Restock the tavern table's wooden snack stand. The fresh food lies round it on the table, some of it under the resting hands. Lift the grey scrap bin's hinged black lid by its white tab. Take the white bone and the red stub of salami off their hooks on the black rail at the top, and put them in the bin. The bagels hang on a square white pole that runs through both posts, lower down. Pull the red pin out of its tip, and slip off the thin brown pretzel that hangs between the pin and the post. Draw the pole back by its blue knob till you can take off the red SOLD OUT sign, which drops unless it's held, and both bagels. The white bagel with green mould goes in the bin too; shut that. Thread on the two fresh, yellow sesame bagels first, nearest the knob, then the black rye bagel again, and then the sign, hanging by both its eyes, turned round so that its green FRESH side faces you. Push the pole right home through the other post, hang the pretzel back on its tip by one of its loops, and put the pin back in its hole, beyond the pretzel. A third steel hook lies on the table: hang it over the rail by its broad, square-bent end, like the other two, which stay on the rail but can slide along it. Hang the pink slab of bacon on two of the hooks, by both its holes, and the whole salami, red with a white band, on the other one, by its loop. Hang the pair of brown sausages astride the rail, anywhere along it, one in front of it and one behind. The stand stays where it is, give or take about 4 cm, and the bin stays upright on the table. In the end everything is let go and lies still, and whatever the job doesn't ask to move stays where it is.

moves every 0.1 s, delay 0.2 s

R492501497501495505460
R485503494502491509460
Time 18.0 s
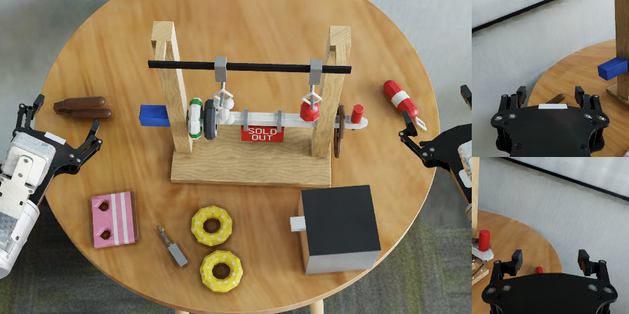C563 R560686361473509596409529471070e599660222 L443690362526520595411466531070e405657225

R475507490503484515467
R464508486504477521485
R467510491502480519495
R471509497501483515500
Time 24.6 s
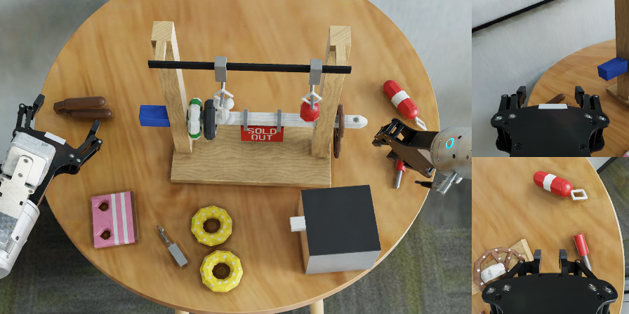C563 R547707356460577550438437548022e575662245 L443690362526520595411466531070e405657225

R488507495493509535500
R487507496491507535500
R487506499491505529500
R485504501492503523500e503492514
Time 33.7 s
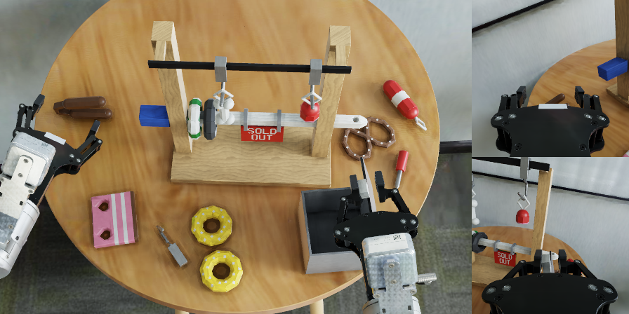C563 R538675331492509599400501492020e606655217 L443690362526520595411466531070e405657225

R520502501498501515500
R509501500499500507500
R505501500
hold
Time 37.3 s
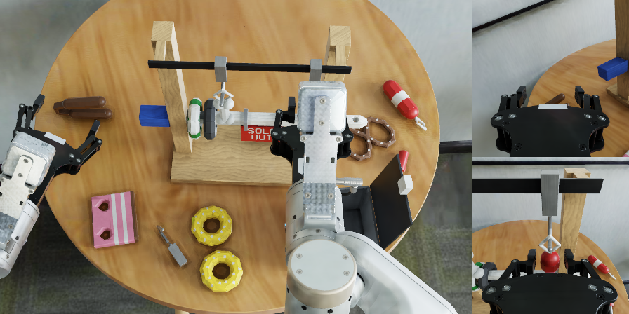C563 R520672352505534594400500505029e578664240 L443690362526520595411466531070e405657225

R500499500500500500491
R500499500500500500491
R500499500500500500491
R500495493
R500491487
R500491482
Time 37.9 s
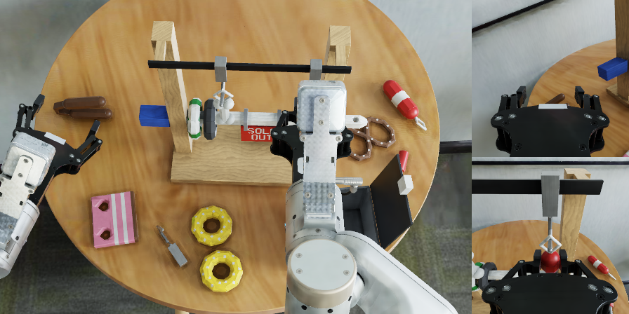C563 R519670352505534594400500505022e578664239 L443690362526520595411466531070e405657225

R500492480
R501499482495498497490e496507486
R502507484491497495490e492507488
R507517485483494491490
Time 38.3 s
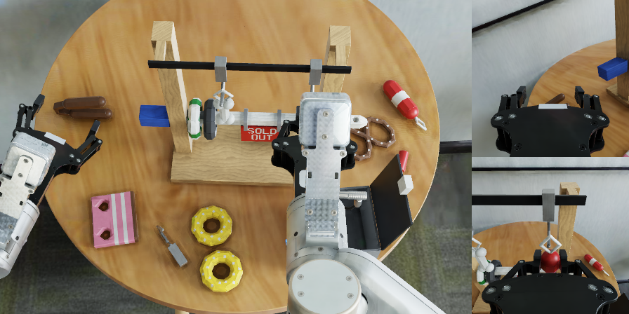C563 R519667345505537593400503504022e578665237 L443690362526520595411466531070e405657225

R509526484475491486490
R514525487472488485490
R513527487470485486490
R516528489471483486490
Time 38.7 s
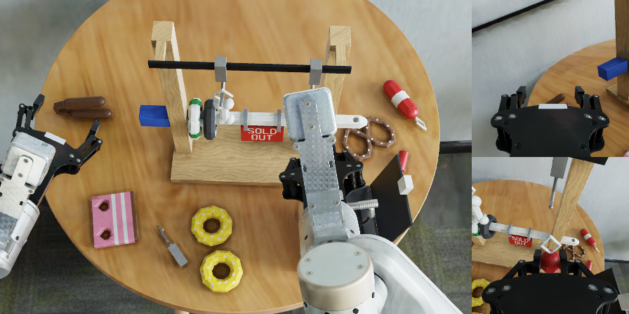C563 R522678337502566575403519485022e579662240 L443690362526520595411466531070e405657225

R523532489468479482490e574396588
R541538490465478477490e551399572
R550538494466480478490e529390563
R538525506481489486490e510417541
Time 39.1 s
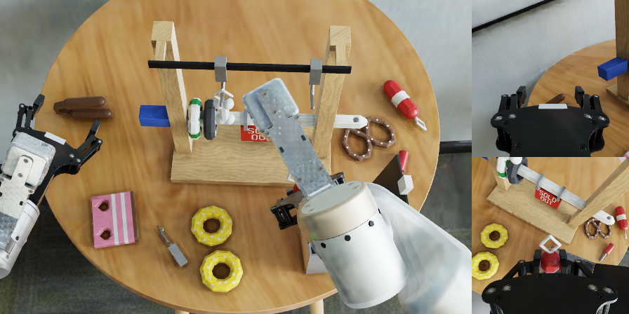C563 R520691328494591541416517448022e589643259 L443690362526520595411466531070e405657225

R524520508491494491490e497453521
R513526504497497496490
R505531501
R502532497e494501503
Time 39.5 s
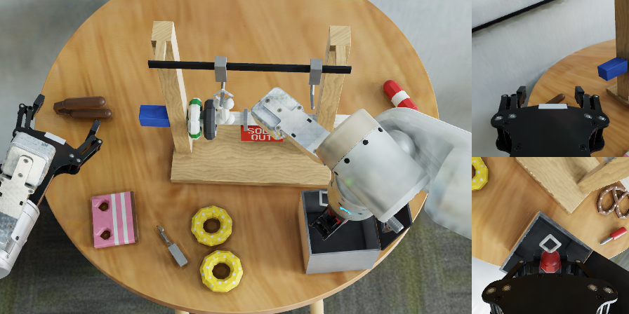C563 R530701330501597523426517435022e593620272 L443690362526520595411466531070e405657225

R501528496e492495506
R504513501
R503504501
hold
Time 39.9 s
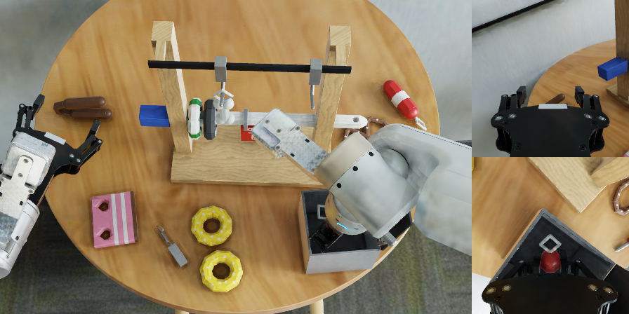C563 R530711329502598522425516435022e592620273 L443690362526520595411466531070e405657225

hold
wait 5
R500500500500500500514 L500500500500500500468
R500500500500500500507 L500500500500500500468
L500500500500500500479
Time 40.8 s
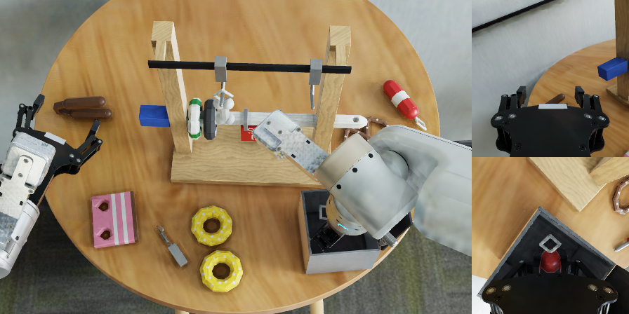C563 R530711329502598522425516435024e591620273 L443690362526520595411466531059e405657225

L500500500500500500495
hold
hold
hold
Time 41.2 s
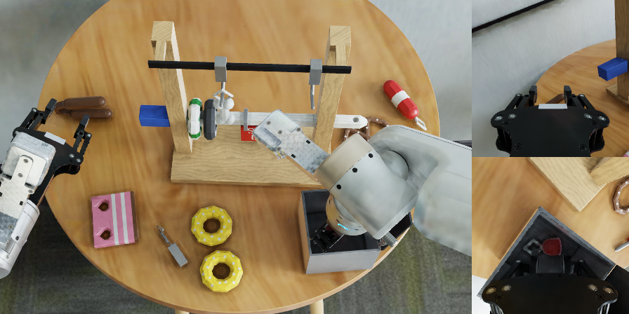C563 R530711329502598522425516435029e591620273 L443690362526520595411466531038e405657225

R500491500 L508496497500499498500
R499481499 L516493494501497497500
R499472501 L534487489502496493500
R499468501e504469505 L546483485503494491500
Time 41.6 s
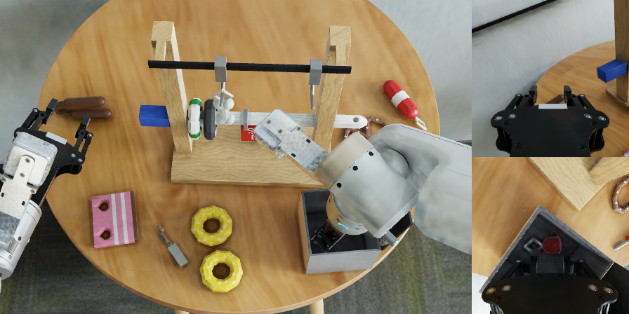C563 R530708328502598522425516436029e592617273 L446689362524518595410467529038e407658224

R501467498502498503500e512464501 L556479482504494489500
R505466496504496504500 L559478481504494488500
R510461485507493508500 L559477480504494488500
R510454476509490513500 L559477480504494488500
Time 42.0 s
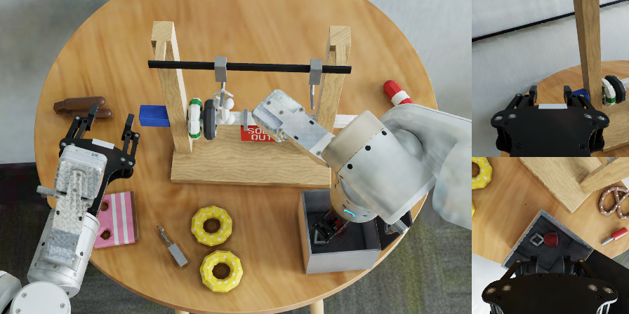C563 R530696327498597524426514434029e599608271 L465681355516511598404480517038e418664220

R517453476507489514500e554473454 L556478482504494489500
R521456480506487514500e548472450 L554480484504495489500
R526469488504489510500 L541485491503497491500
R527482493501493507500 L529491498502498494500
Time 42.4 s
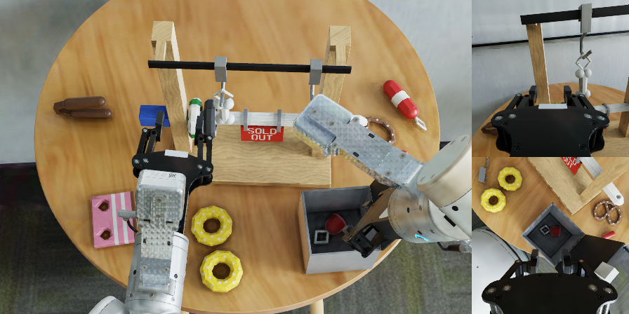C563 R535677319474591532437509423029e615600257 L487671348507502600400495507038e433669218

R530499499500496506500 L514495509501499497500
R534511503500498506500 L507498516e500498521
R538525505498501504500 L500499518e495497523
R538532507497503503500 L501498518
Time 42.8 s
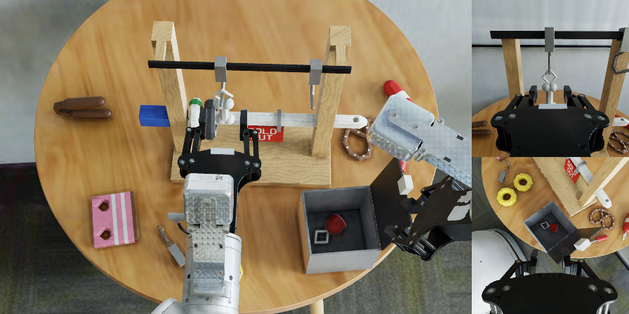C563 R546675317462587530444504417029e625597243 L495669350505501600400501505038e441669221

R529528504497503502500 L501499510
R520521502498503501500 L501500503
R508510500 L500500501
R504505498 Le496499505
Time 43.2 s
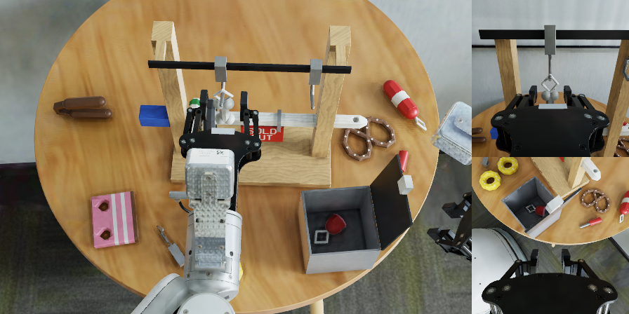C563 R557684320459586530442500419029e627598239 L495669354506500600400500506038e440669226

R501502499 Le495499505
R501502499
R501502499
R500501498
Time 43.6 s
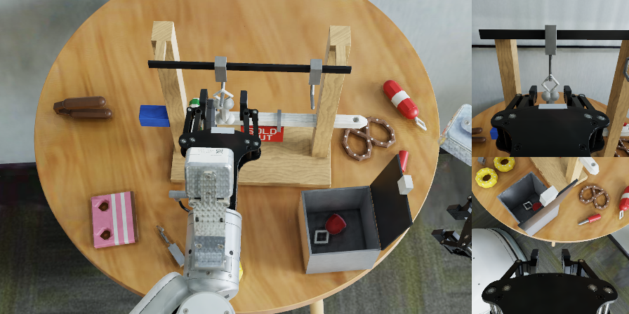C563 R558685320460587530441500419029e627599239 L495668354506500600400501506038e439668227

R500501498
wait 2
L500500500500500500474
L500500500500500500474
L500500500500500500484
L500500500500500500490
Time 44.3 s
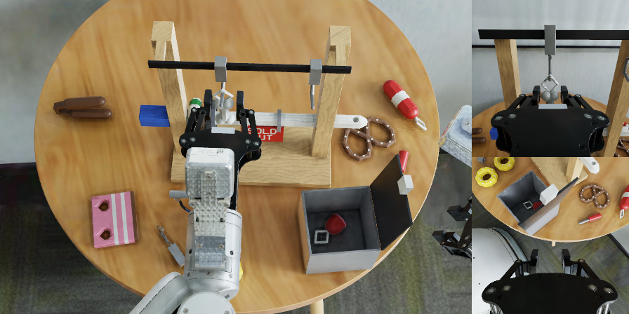C563 R558686320460587529441500419029e627599239 L495668354506500600400500506023e439668227

L500500500500500500490
L500500500500500500490
L500495493
L500490487
L501488482
L500488480
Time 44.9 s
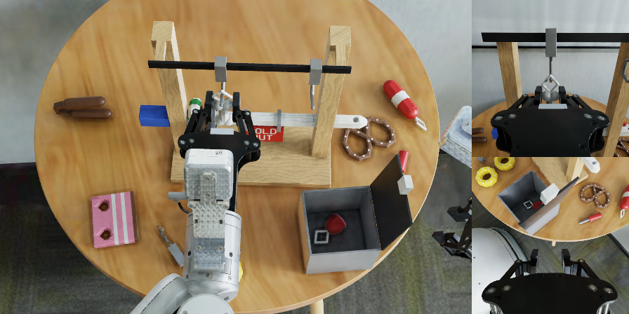C563 R558686319460587529441500419029e627599239 L495666352505500600400500505023e438668225

L504495482496501501490e491500493
L509502486492503502490e493499498
L521510488485506505490
L528517488478509507490
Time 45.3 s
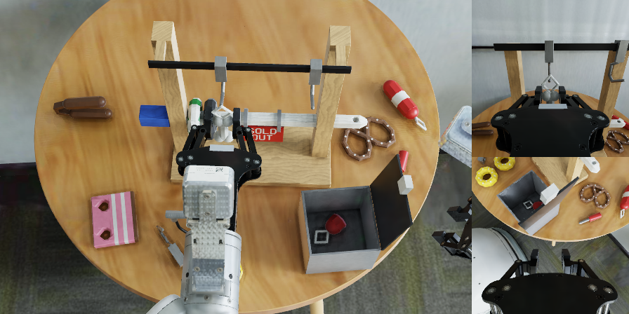C563 R558686319460587529441500419029e627599239 L496665345507507600400499507023e436669223

L535518488475512507490
L536519489474513508490
L536520489473515507490
L536520490473516506490e519490540
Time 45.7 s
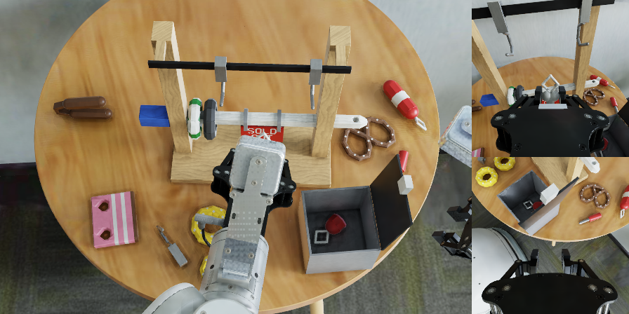C563 R558686319460587529441500419029e627599239 L510677339519545587404491526023e440668229

L534522491474517506490e516484546
L534521492475518506490
L531523492476517504490
L525523496480517505490
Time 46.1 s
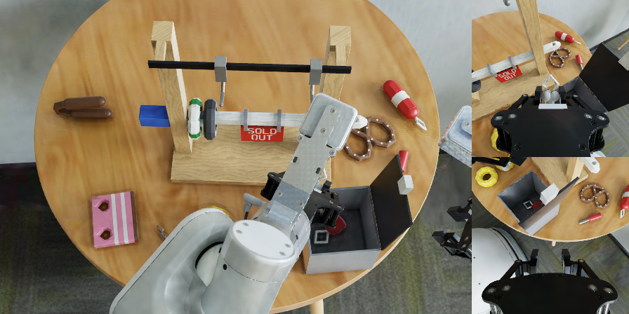C563 R558686319460587529441500419029e627599239 L526687331534577554415501552023e446661245

L513523500488511504490
L507520501493506503490
L503526499496503502490e493484516
L501528501e490487513
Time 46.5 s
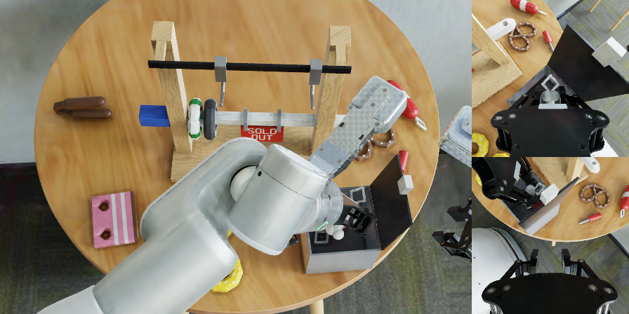C563 R558686319460587529441500419029e627599239 L534697329538588529425511565023e444650263

L495529502
L498524499
L500512499
L500504499e497496503
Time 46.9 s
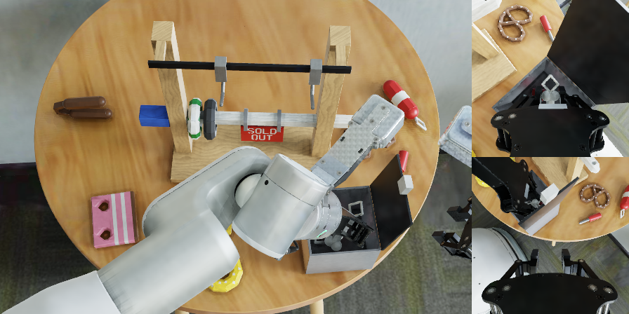C563 R558686319460587529441500419029e627599239 L534707330537588528425510566023e443647266

Le497496503
hold
hold
hold
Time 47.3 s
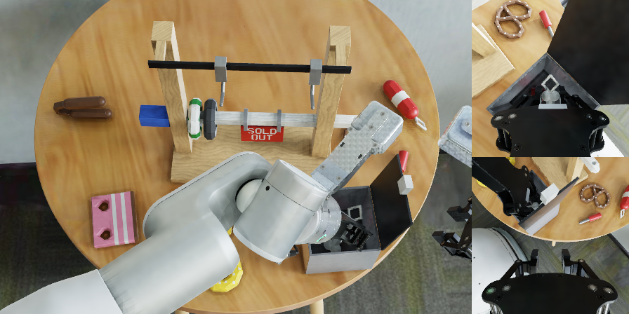C563 R558686319460587529441500419029e627599239 L534708329537588528425511566023e442646267

R500500500500500500540 L500500500500500500514
R500500500500500500540 L500500500500500500507
R500500500500500500530
R500500500500500500512
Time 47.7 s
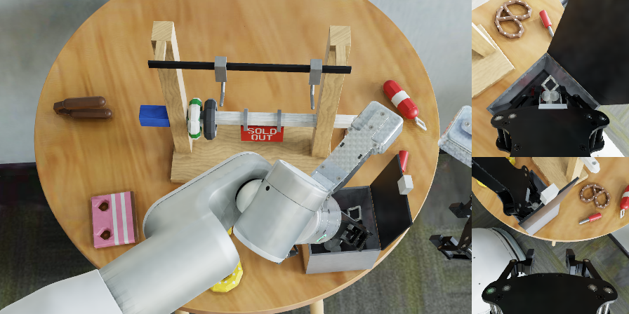C563 R558686319460587529441500419059e627599239 L534708329537588528425511566031e442646267

hold
hold
hold
hold
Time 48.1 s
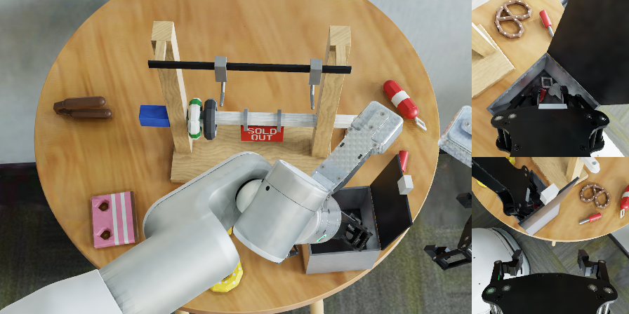C563 R558686319460587529441500419070e627599239 L534708329537588528425511566030e442646267

L500490500
L500479500
R498491503501502500500 L501473501
R496481506503504499500 L500475502502501499500e491487510
R489470514507507498500 L488480506510505501500e473482511
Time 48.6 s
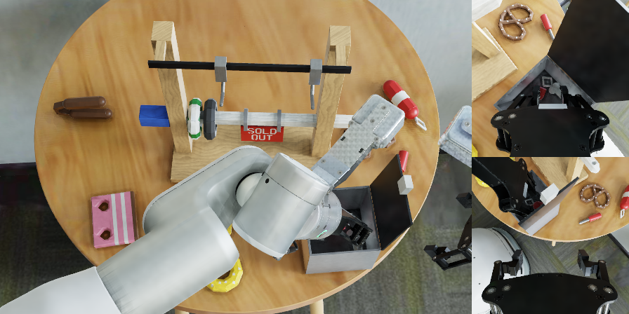C563 R558685319460587530440500420070e627599239 L534702329537589528425510566030e440645268

R483465518509510498500 L474485511518509504500
R470473520511511498500 L461490512525512507500
R460484522514513498500 L453491513531515510500
R448503519515513499500 L448495513533515513500
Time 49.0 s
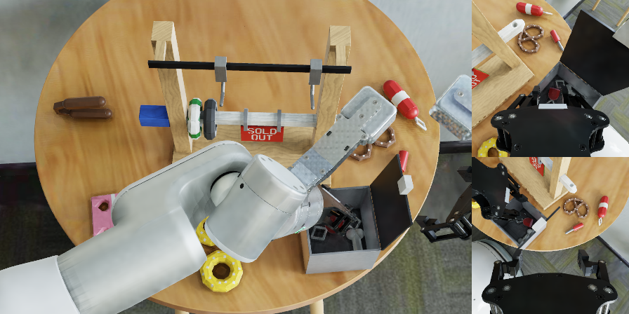C563 R553673328470583547428512432070e625599242 L524695335537581545432490573030e427639269

R441515518517513499500 L448497513533514514500
R440527515515514500500e455545549 L448501512532513516500
R439532515514514503500e445554544 L447504513533511518500
R445539517513516508500 L447507514533508519500
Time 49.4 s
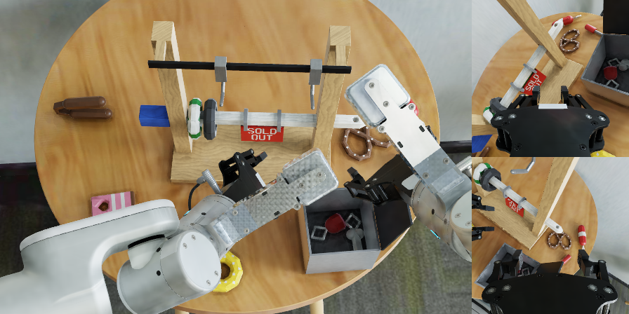C563 R533675339486568572415529456070e613609257 L502692344536556575454441566030e408632265

R449543518512517511500 L447510515532506520500
R458549519510519515500 L446512517531504521500
R463552519508519519500 L446514517530502521500
R475547519506516517500 L458513516524500517500
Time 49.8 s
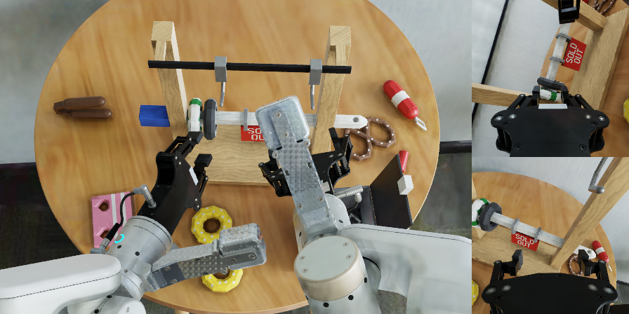C563 R513690349498550587403520486070e590630268 L481692352533521592481406529030e402631261

R480539518506512514500e455537486 L470512516518498513500
R490525519504507507500e469523490 L487506517510499507500
R497519516500503502500 L498505517503500503500
R501509519 L505501518e511507503
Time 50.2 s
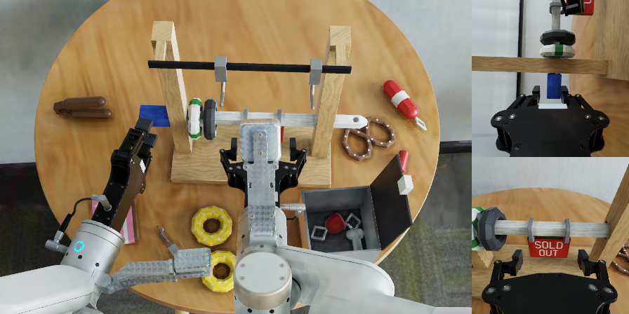C563 R505705356504543590400500504070e572644267 L468695359530500595499400500030e406635261

R501507517 L506499519e511506503
R500504510 L502501510
R500500504 L502501502
hold
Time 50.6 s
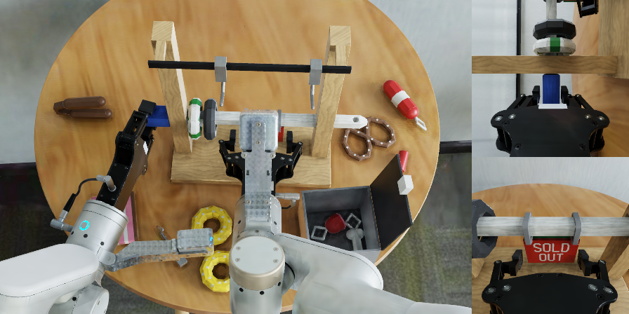C563 R506708363505542590400500505070e567646266 L470695366531499595500400499030e410637262

hold
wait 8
R500500500500500500478 L500500500500500500486
R500500500500500500478 L500500500500500500486
R500500500500500500485 L500500500500500500491
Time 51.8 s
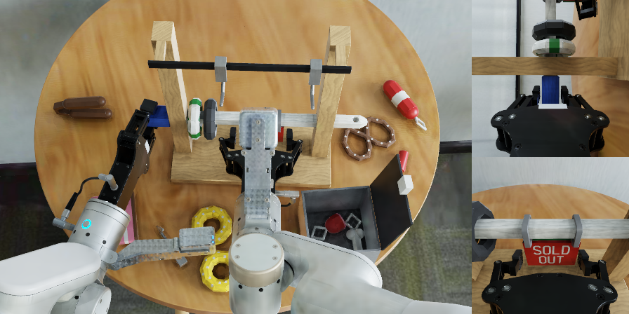C563 R506708363505542591400500505063e566646266 L470695366531500595500400500025e410637263

R500500500500500500490 L500500500500500500494
R500500500500500500490 L500500500500500500495
R500500500500500500490 L500500500500500500495
R502500499 L490500501500500500504
R504499498499500500490 L481499501
R504500499 L469499502
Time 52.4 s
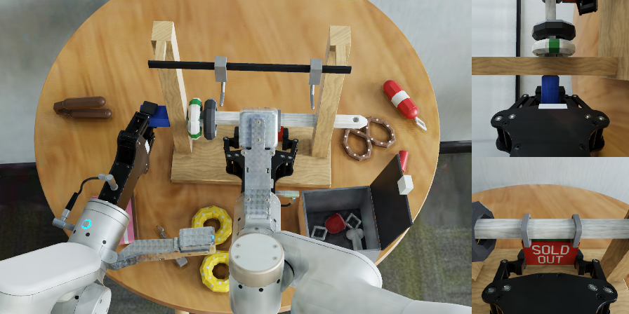C563 R506708363505542591400500505058e566646266 L470695366531500595499400500022e409637262

R503500500 L465499502
L464499502
L465499502
L465499502
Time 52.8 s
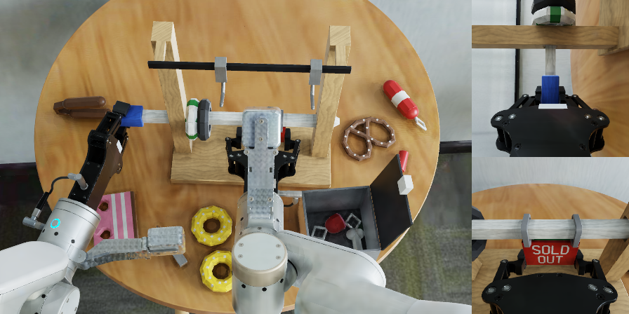C563 R506708363505543590400500505058e567646266 L457696366531500595499400500022e405635260

L465499502
L464498503
L464498503
L464498502
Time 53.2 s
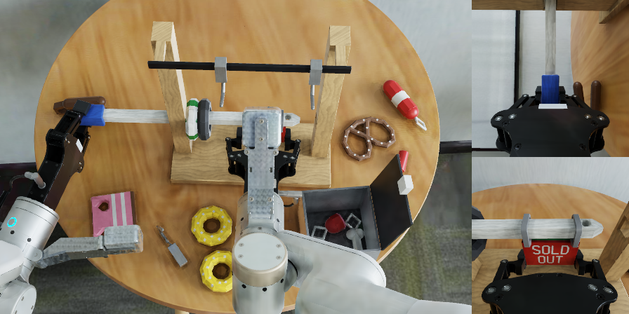C563 R507708362505543590400500505058e567646266 L444696367531500595499400500022e401634258

L465498502
L470499501
L475499501
L487500500
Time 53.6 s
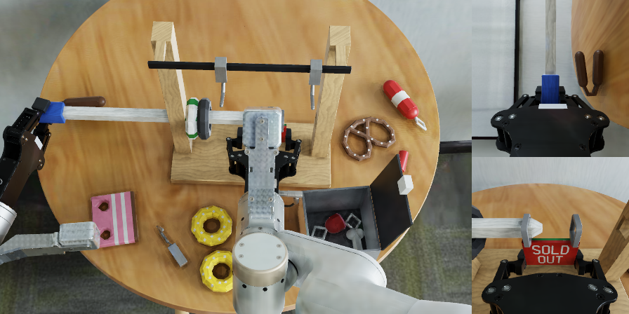C563 R507708362505543590400500505058e568646266 L431695368531500595499400500022e399632257

L494500500
hold
hold
hold
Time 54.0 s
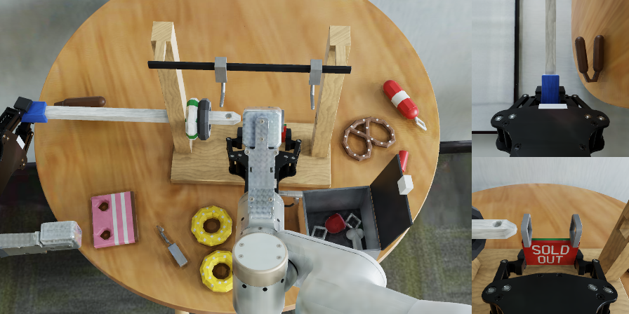C563 R507708362505543590400500505058e568646266 L428695368531500595500400500022e398632256

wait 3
L500499500500500500518
L500499500500500500518
L500500500500500500513
hold
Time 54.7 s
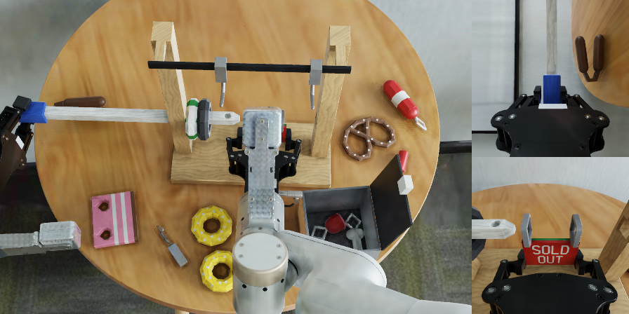C563 R507708362505543590400500505058e568646266 L428695368531500595500400500036e398632256

hold
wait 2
R500497493 L499505496
R500494486 L498510492
R494491482501498505490 L496510485
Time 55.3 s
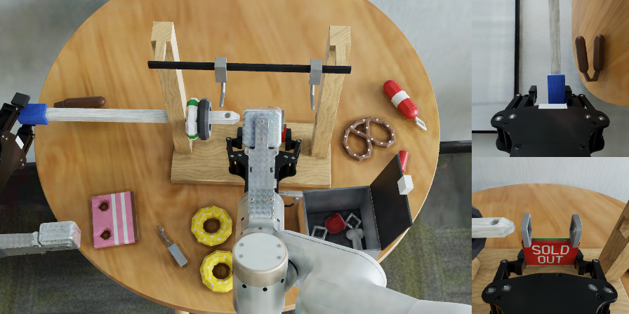C563 R507707362505543590400500506058e569646266 L428695368531499595500400499039e398632256

R489490481501495510490 L495506481
R482487479501491519490 L504500478497504491500
R477482479501489527490 L514496477496509483500
R475482478499487532490 L525491475493513474500
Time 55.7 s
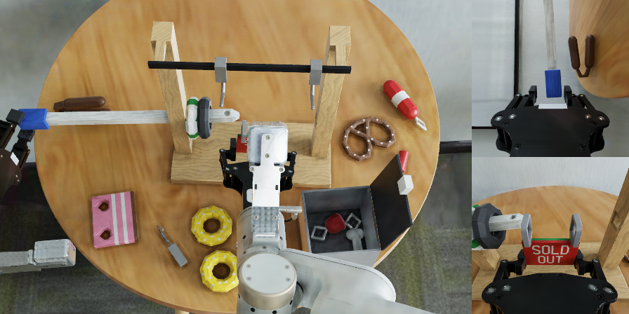C563 R501702354491541591401484498058e576647263 L427698361533499594494400501039e396633253

R472481478498485534490e528513474 L532488474489517467500
R474481479495484534490e523513474 L537485473487519465500
R474482479493484534490 L537486474485520465500
R475481481492483532490 L538486473482522466500
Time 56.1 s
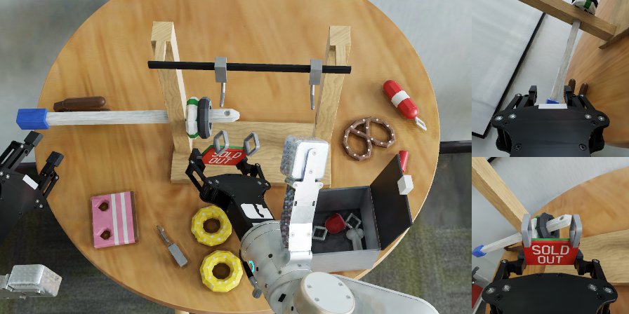C563 R488693345453529583424439478058e587650255 L440692349554493584454414522039e394632251

R473482480490481531490 L538486473481523468500
R478483484489483526490 L538486474481523471500e501522477
R479485486489483523490 L539486474480524472500e507542459
R484488491492487516490 L534480476479522471500e507536466
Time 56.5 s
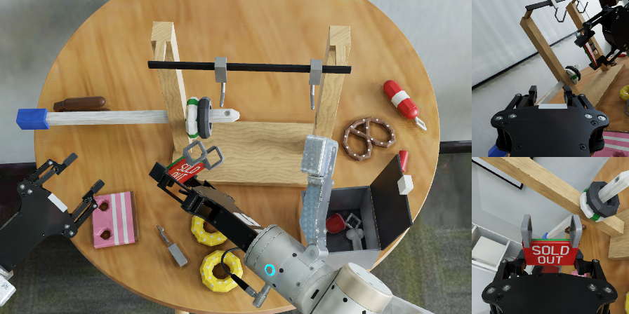C563 R476685336423510563467409474058e589653251 L456688339573487567437450559039e395634251

R490494496495493510490 L537473472479525468500e510530475
R495495500498497505490e494503499 L536470478484522472500e511525482
R498499501 L534469484489518477500e512522488
L529472493494512483500e512518492
